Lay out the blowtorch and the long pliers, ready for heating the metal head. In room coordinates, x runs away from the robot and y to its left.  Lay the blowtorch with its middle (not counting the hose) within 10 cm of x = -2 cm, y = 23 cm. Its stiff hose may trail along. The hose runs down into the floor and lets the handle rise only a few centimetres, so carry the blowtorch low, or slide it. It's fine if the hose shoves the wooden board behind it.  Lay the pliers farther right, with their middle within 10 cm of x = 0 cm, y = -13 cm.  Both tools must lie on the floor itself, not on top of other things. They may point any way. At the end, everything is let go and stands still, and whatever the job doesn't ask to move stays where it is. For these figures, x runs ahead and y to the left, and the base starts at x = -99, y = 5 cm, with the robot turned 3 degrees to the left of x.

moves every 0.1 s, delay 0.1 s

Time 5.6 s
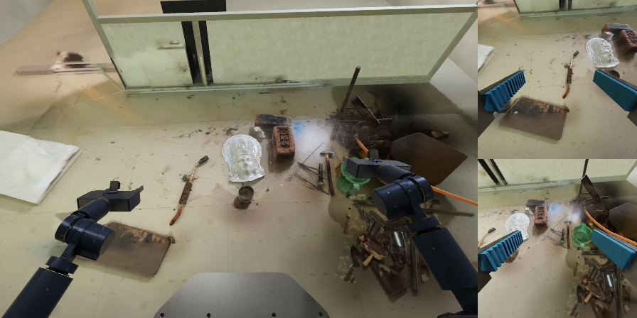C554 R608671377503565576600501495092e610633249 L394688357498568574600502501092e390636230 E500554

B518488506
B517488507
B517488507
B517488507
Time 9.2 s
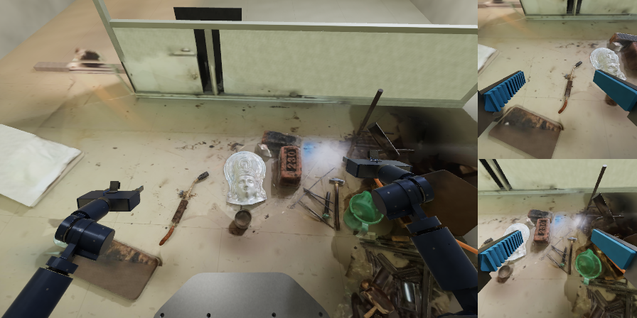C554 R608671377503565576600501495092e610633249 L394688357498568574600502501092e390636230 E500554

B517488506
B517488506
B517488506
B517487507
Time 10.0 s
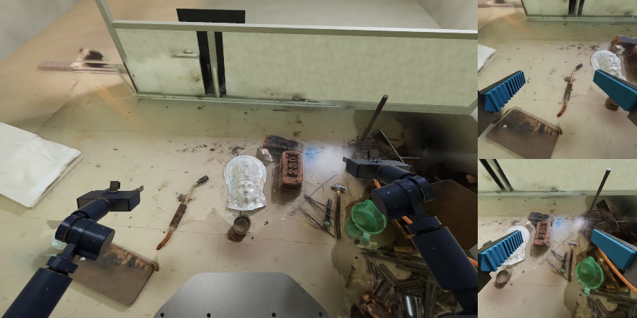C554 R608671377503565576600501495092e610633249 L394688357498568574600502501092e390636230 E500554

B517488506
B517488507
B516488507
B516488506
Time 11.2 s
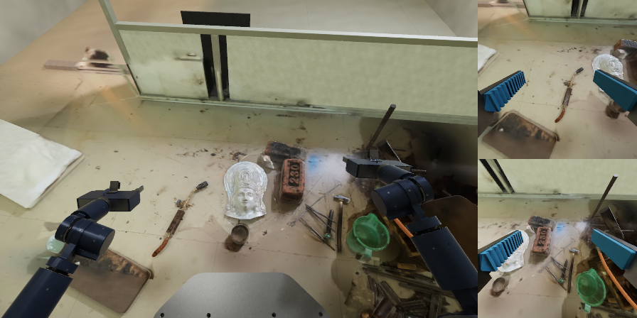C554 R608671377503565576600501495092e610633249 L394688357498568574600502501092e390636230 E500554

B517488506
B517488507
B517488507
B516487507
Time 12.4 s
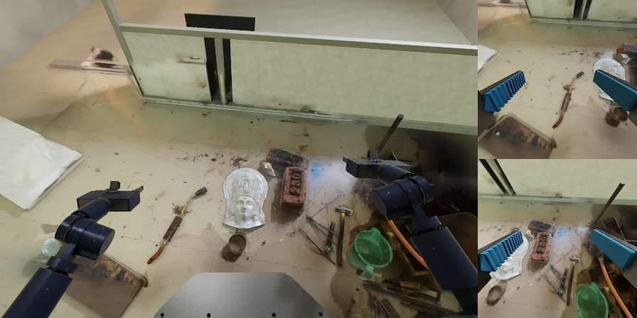C554 R608671377503565576600501495092e610633249 L394688357498568574600502501092e390636230 E500554

hold
hold
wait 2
R500507500e500507500 L500507500e500507500
R500514500e500514500 L500514500e500514500
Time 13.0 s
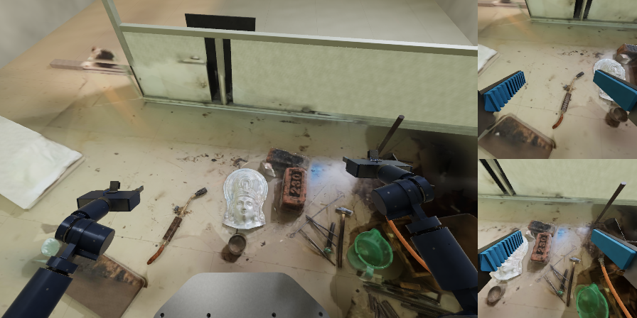C554 R608671377503565576600501495092e610633249 L394688357498568574600502501092e390636230 E500554

R500518500e500518500 L500518500e500518500
R500518500e500518500 L500518500e500518500
R500518500e500518500 L500519500e500518500
R500518500e500518500 L500518500e500518500
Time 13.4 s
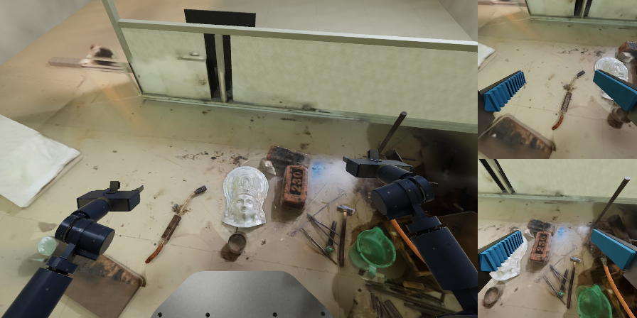C554 R608671377503565576600501495092e610633249 L394688357498568574600502501092e390636230 E500554

R500518500e500518500 L500518500e500518500
R500518500e500518500 L500518500e500518500
R500518500e500518500 L500518500e500518500
R500518500e500518500 L500518500e500518500
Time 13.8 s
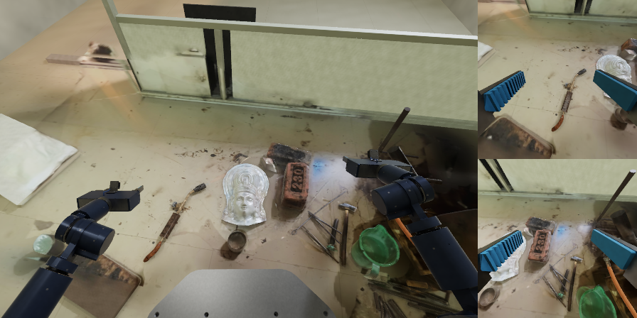C554 R608671377503565576600501495092e610633249 L394688357498568574600502501092e390636230 E500554

R500518500e500518500 L500518500e500518500
R500518500e500518500 L500518500e500518500
R500518500e500518500 L500518500e500518500
R500518500e500518500 L500518500e500518500
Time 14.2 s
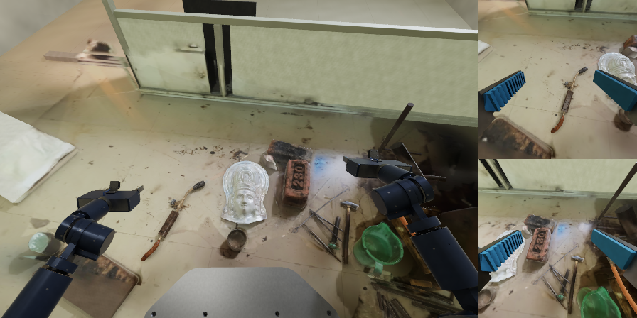C554 R608671377503565576600501495092e610633249 L394688357498568574600502501092e390636230 E500554

R500518500e500518500 L500518500e500518500
R500518500e500518500 L500518500e500518500
R500518500e500518500 L500518500e500518500
R500518500e500518500 L500518500e500518500
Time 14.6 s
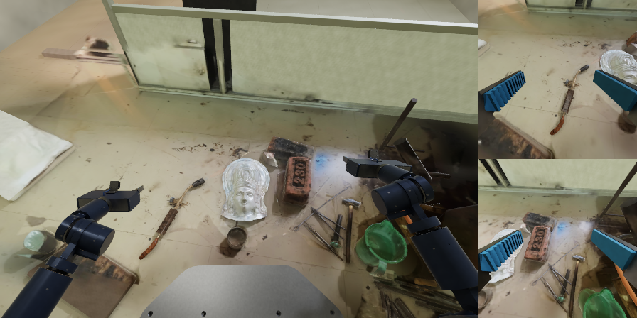C554 R608671377503565576600501495092e610633249 L394688357498568574600502501092e390636230 E500554

R499518500e500518500 L500518500e500518500
R500518500e500518500 L500518500e500518500
R500518500e500518500 L500518500e500518500
R500518500e500518500 L500518500e500518500
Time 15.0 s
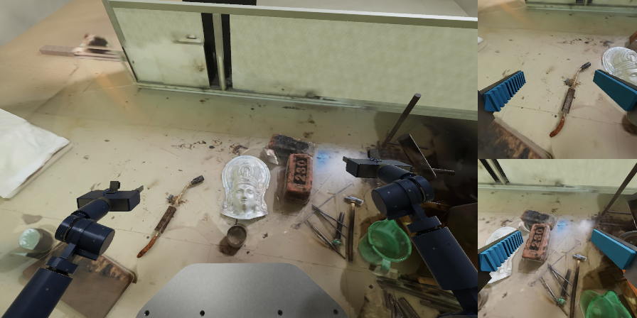C554 R608671377503565576600501495092e610633249 L394688357498568574600502501092e390636230 E500554

R500518500e500518500 L500518500e500518500
R500518500e500518500 L500518500e500518500
R500518500e500518500 L500518500e500518500
R500518500e500518500 L500518500e500518500
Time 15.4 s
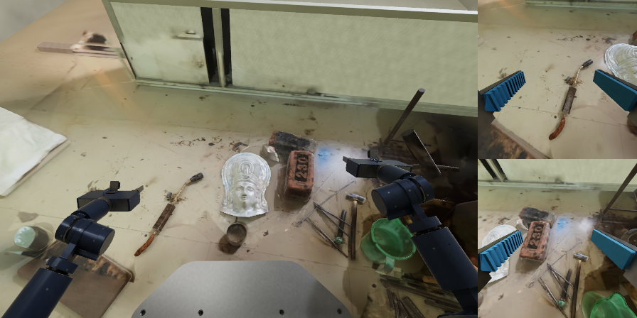C554 R608671377503565576600501495092e610633249 L394688357498568574600502501092e390636230 E500554

R500518500e500518500 L500518500e500518500
R500518500e500518500 L500518500e500518500
R500518500e500518500 L500518500e500518500
R500518500e500518500 L500518500e500518500
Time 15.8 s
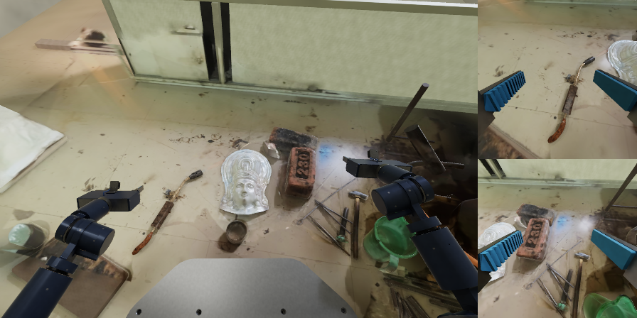C554 R608671377503565576600501495092e610633249 L394688357498568574600502501092e390636230 E500554

R500518500e500518500 L500518500e500518500
R500518500e500518500 L500518500e500518500
R500517500e500518500 L500518500e500518500
R500518500e500518500 L500518500e500518500
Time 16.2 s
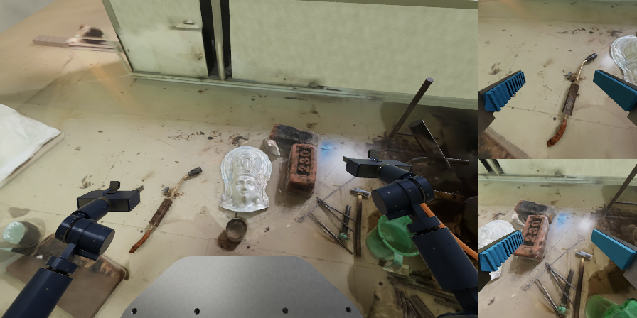C554 R608671377503565576600501495092e610633249 L394688357498568574600502501092e390636230 E500554

R500518500e500518500 L500518500e500518500
R500518500e500518500 L500518500e500518500
R500518500e500518500 L500518500e500518500
R500518500e500518500 L500518500e500518500
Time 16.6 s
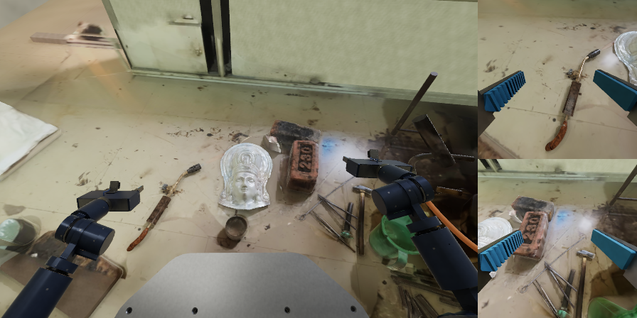C554 R608671377503565576600501495092e611633249 L394688357498568574600502501092e390636230 E500554

R500518500e500518500 L500518500e500518500
R500518500e500518500 L500518500e500518500
R500518500e500518500 L500518500e500518500
R500518500e500518500 L500518500e500518500
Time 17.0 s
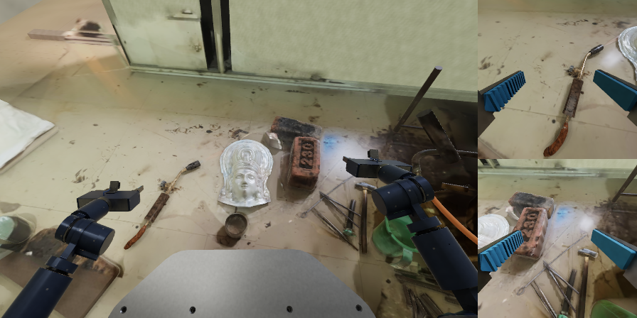C554 R608671377503565576600501495092e611633249 L394688357498568574600502501092e390636230 E500554

R500518500e500518500 L500518500e500518500
R500518500e500518500 L500518500e500518500
R500512500e500512500 L500512500e500512500
R500506500e500506500 L500506500e500506500
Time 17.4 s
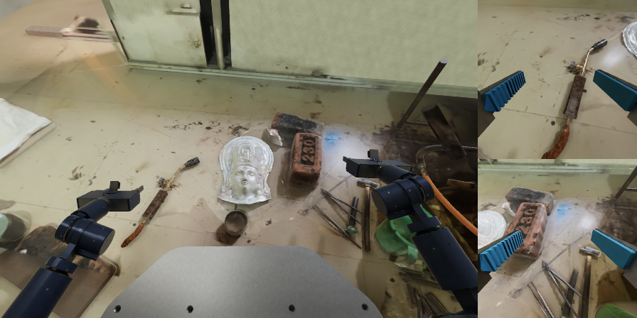C554 R608671377503565576600501495092e611633249 L394688357498568574600502501092e390636230 E500554

R500503500e500504500 L500503500e500504500
R500503500e500505500 L500503500e500505500
R500503500e500506500 L500503500e500506500
R500504500e500504500 L500504500e500504500
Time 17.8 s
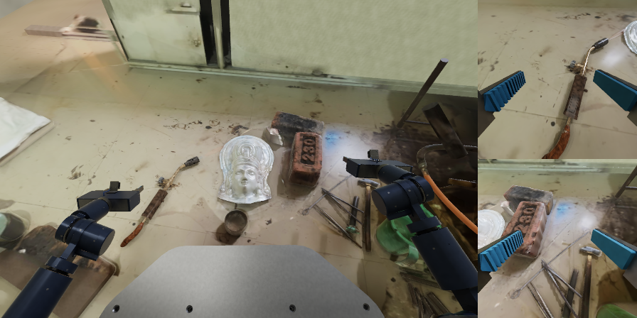C554 R608671377503565576600501495092e611633249 L394688357498568574600502501092e390636230 E500554

R500503500e500503500 L500503500e500503500
R500503500e500504500 L500503500e499504500
R499503500e500505500 L500503500e499505500
R499503500e501506501 L500503500e500506500
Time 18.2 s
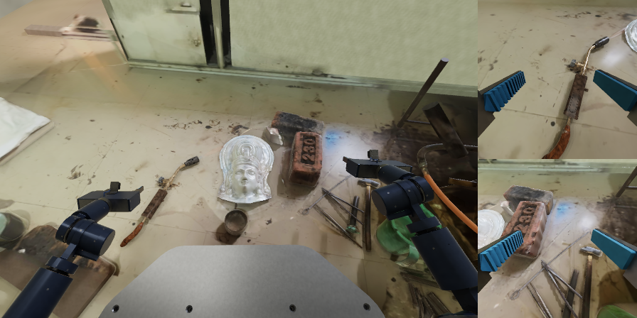C554 R608671377503565576600501495092e610633249 L394689357498568574600502501092e390636230 E500554

R500504500e500505500 L500504500e500505500
R500503500e500504500 L501503500e500504500
R500503500e500505500 L500503500e500505500
R500503500e501506500 L500503500e500506500
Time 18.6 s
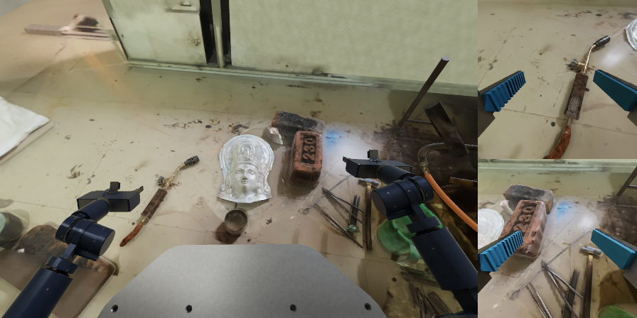C554 R608671377503565576600501495092e610633249 L394689357498568574600502501092e390636230 E500554

R500503500e500505500 L500504500e500505500
R500503500e500504500 L500503500e500504500
R500503500e501504500 L500503500e500504500
R500502500e500504500 Le499504500
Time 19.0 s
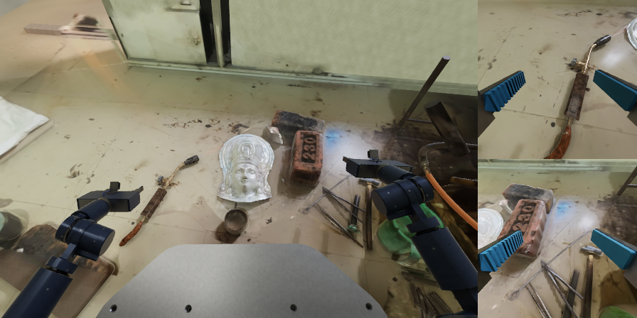C554 R608671377503565576600501495092e610633249 L394689357498568574600502501092e390636230 E500554

Re500504501 Le499504500
Re501504500 Le500504500
Re501504500 Le500504500
Re501504500 Le500504500
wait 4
R499501500e500501500
R498501500500501502500e501500501
R498501501500502505500e503500502
R497501501499503507500e505499503
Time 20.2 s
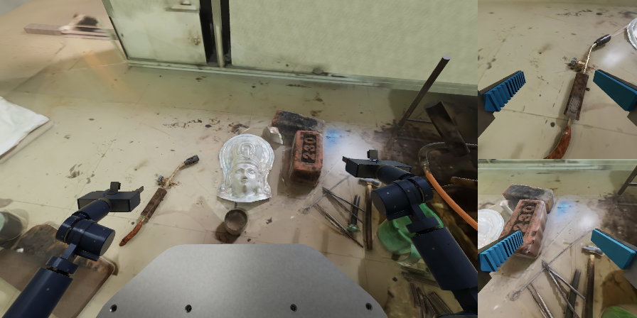C554 R607672377502565576600503494092e611633249 L394689357498568574600502501092e390636230 E500554

R496502501499505509500e507498504
R495502502499506510500e508498504
R494503502498506512500e509497505
R494503501498507514500e510497506
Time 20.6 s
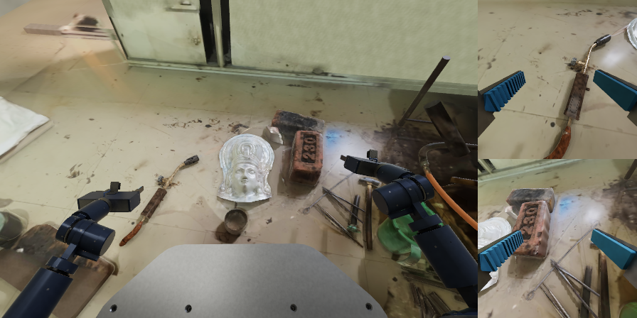C554 R605673377498566575597518486092e614632251 L394689357498568574600502501092e390636230 E500554

R494503501497508515500e512496506
R493504500496509516500e513495507
R494505499496510517500e513495506
R494506499495511517500e513494507
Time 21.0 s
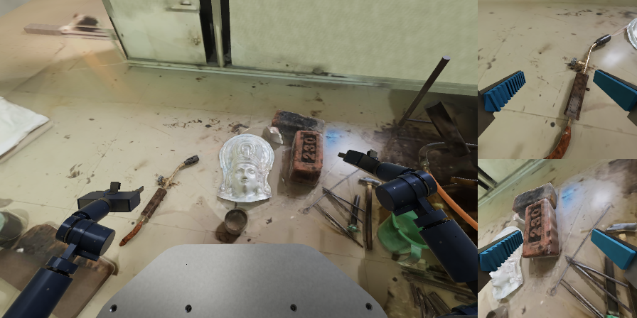C554 R602674377492569572587540472092e619630253 L394689357498568574600502501092e390636230 E500554

R495507498493512518500e514494508
R496506496493513519500e515493507
R497507495492515519500e516493506
R497508494491515518500e515492507
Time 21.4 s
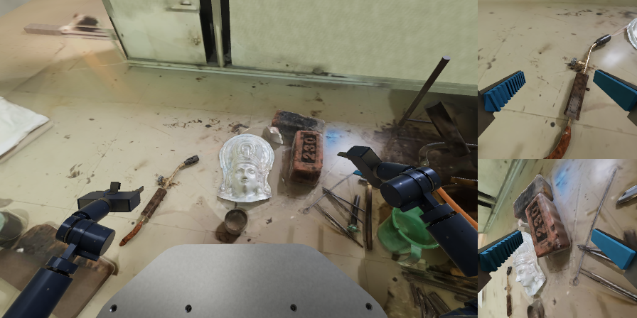C554 R599677376485573567565558451092e625627256 L394689357498568574600502501092e390636230 E500554

R499508493491515518500e515491506
R500509492490517518500e516491506
R501510491489518518500e515490506
R502509490489517517500e514491505
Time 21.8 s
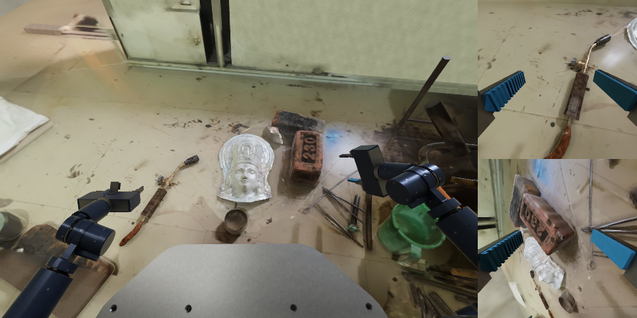C554 R599680373480578560532563429092e631623259 L394689357498568574600502501092e390636230 E500554

R504509489488518517500e515490505
R504509489488519516500e514490505
R506509488488519514500e514490504
R507508488488519514500e513490503
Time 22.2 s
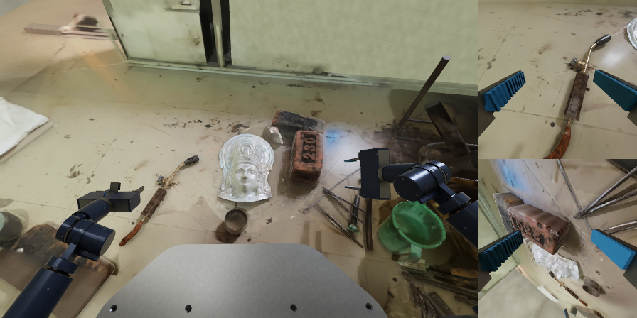C554 R600684368475582551494551414092e637619261 L394689357498568574600502501092e390636230 E500554

R507508488488519513500e513490503
R507507488489518512500e512491503
R508507488489518511500e511491502
R508506488489518510500e510491502
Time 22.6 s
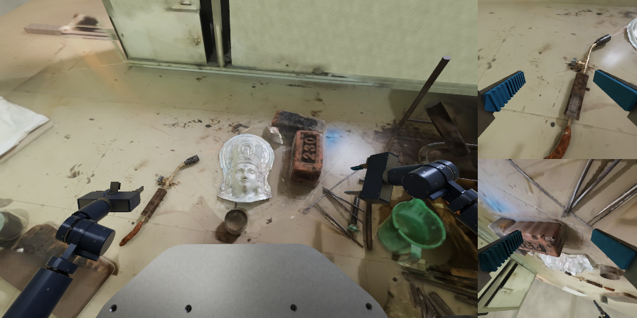C554 R602687363473586544464534413092e642615262 L394689357498568574600502501092e390636230 E500554

R508505489490516509500e509492502
R508505490491515508500e508493501
R508504491492514507500e507493501
R507503492493512505500e506494501
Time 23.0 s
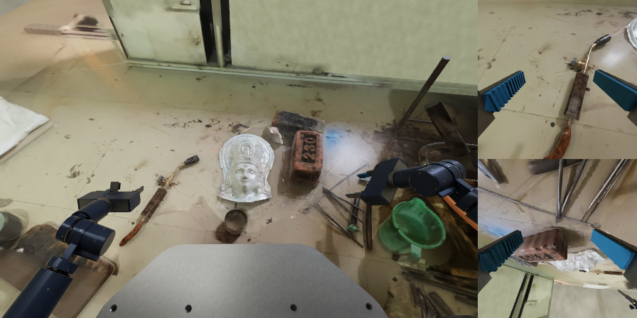C554 R606690358471588537437512423092e646611263 L394689357498568574600502501092e390636230 E500554

R505503493494510504500e505495501
R504503495495508504500e504496501
R503502497496506503500e503498501
R502501498498503501500e501499500
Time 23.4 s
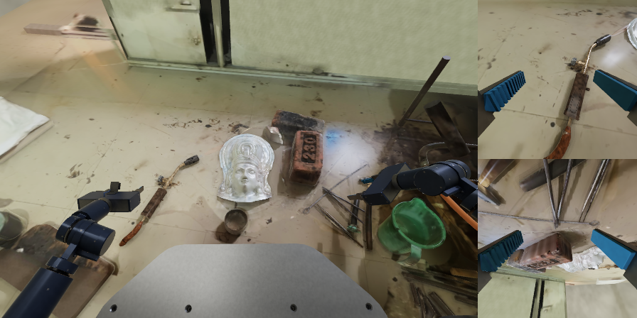C554 R608691355470589534426501432092e648609263 L394689357498568574600502501092e390636230 E500554

Re501500499
hold
hold
hold
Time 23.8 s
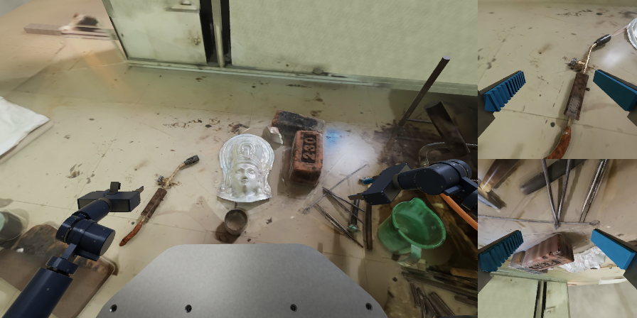C554 R609691355471590533425500434092e648609263 L394689357498568574600502501092e390636230 E500554

hold
R499506501 L505506503497503501500
R498512502 L509512505494505501500
R496523505 L518522511489511502500
R495534507 L526532515484516503500
R493537507 L526532517484517502500
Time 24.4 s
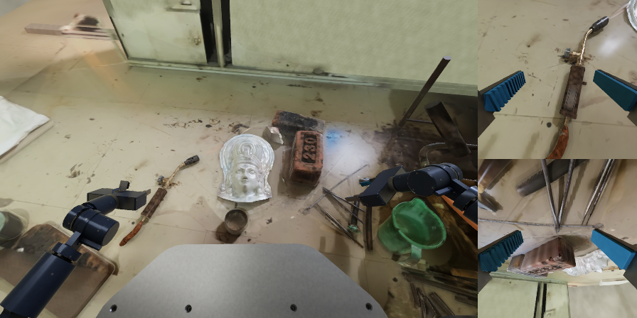C554 R608698356471590533425500434092e645611265 L400698359505577564599503488092e385634241 E500554

R493536507 L527532517484518501500
R494526505 L520523514488513500500
R495516504 L512512511493508500500
R498508502 L506507505497504500500
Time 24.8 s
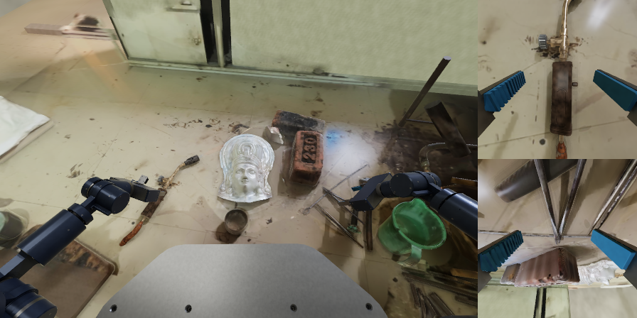C554 R606711358471590533425500434092e637614269 L409709365516588544594500466092e380627263 E500554

R499502500 L502501502
hold
hold
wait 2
R498503501500500501481 L501503501500499500490
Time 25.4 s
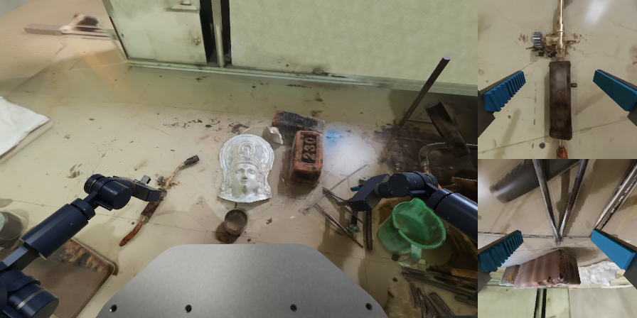C554 R606712359471590533425500434092e635614270 L410711365517589542593499464092e381626267 E500554

R498505502500500501481 L501506502500499500490
R496509504500501500478 L502511503500500500487
R494513505500502500482 L503514504500500500490
R494514505 L504515505
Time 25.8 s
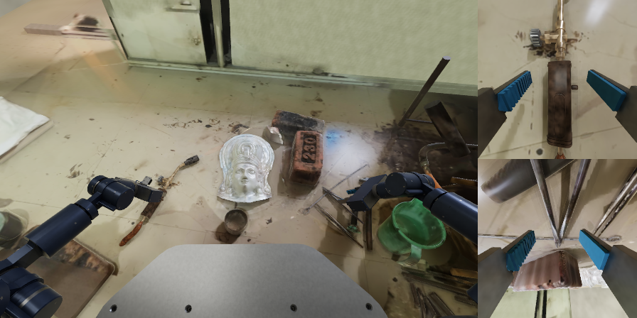C554 R605715360471590533424499435057e633615272 L411714366517589542594499465073e382625268 E500554

R494514505 L504515505
R495512504 L502512504
R496511503 L502511504
R497508502 L501508503
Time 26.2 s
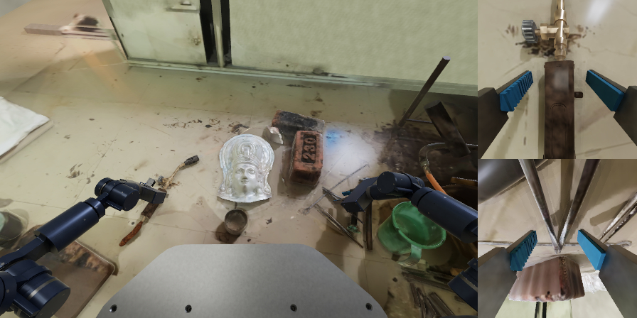C554 R603720361471590533424500435054e626615275 L412720368517589542594499465071e386624271 E500554

R497505502 L501505502
R499503501500501500460 L500503501500500500460
R500501500500501500460 L501500500500500500460
R500501500500500500464 L500500500500500500460
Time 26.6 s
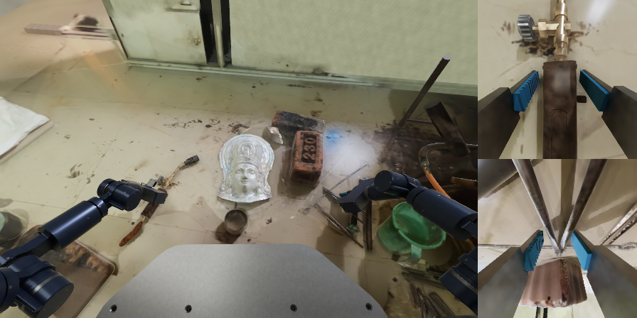C554 R603722362471590534423499436032e623615277 L412722368517589542593499465049e387624273 E500554

R500500500500500500475 L500501500500500500460
R500500500500500500475 L500501500500500500460
R500500500500500500475 L500500500500500500460
R500494500 L500499500
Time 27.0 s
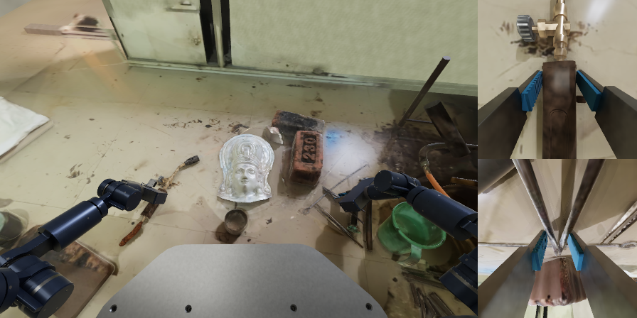C554 R602722362471589534423499436027e624615277 L412722368517589542593499464044e387624273 E500554

R500489500 L500498500
R502478499 L500495500
R502469499 L500493500
R503475500 L500495500
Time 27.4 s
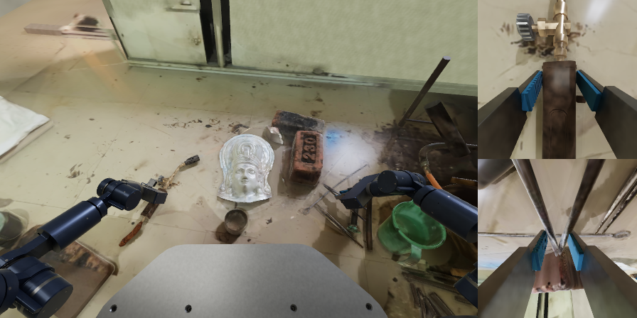C554 R602714363470589534423499436027e629615274 L412720368517589542593499464044e386624272 E500554

R502484500 L500497500
R502494499
hold
hold
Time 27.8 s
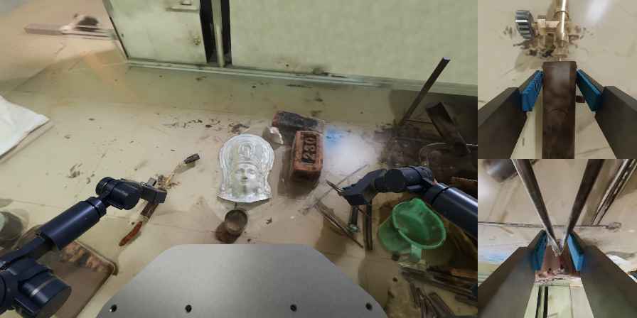C554 R602708362471589534423499436027e635613272 L413719368517589542593499464044e386624271 E500554

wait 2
R493500496500498500490 L502500496
R487501491500496500490 L504500492
R475501483500491499490 L509502483
R464501476500488499490 L512501476
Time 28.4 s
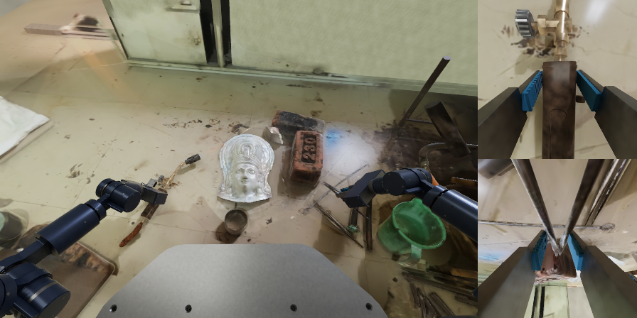C554 R598708360469589533427500432027e635614271 L414718366517589542593500464044e386626268 E500554

R459501472499486500490 L513502471500501500490
R458501471499485500490 L514502470
R457501471500486500490 L515502469
R456501470500486500490 L515502469499501500490
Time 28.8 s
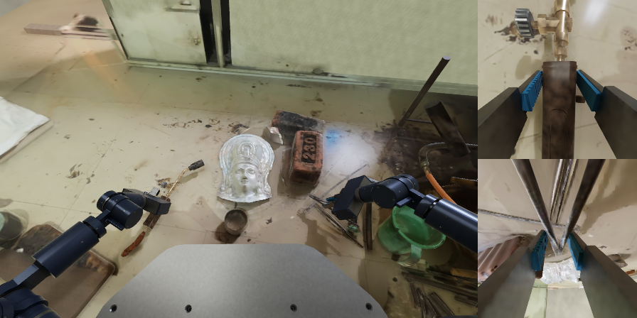C554 R581708348464590525442500418027e634616268 L420718355517588543593500463044e386631257 E500554

R456501470500485500490 L515502470
R456501471501485501490 L515502471500501500490
R458505473500487501490 L513504475
R461509474500489500490 L510506479
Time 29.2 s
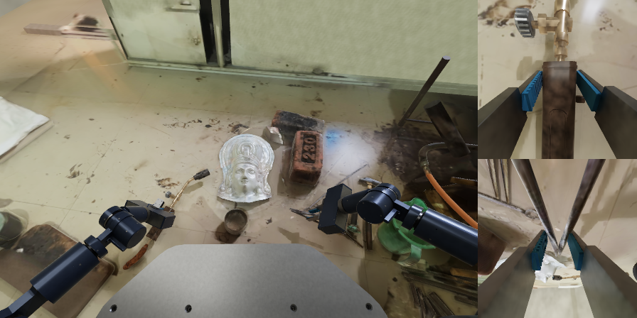C554 R565708337459589518459500409027e631619266 L425718345518589543592500461043e387634247 E500554

R462512475500490500490 L506507486
R464514475500490500490 L504508491
R464514477500490500490 L503506495
R465515478500491500490 L502505496
